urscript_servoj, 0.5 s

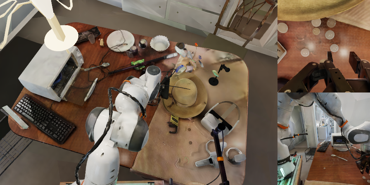R joints -21 34 -1 -109 1 143 -103, 581 -240 63, -1 0 -100, -98 18 1, 36. Camera 39 -172 1251, 45 1 -89, -1 -100 -1
servoj([-0.3745, 0.5888, -0.0146, -1.8969, 0.0236, 2.4917, -1.8045])
rq_move(150)

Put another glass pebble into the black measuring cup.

servoj([-0.3724, 0.6769, -0.0118, -1.8617, 0.0246, 2.5447, -1.7985])
rq_move(152)
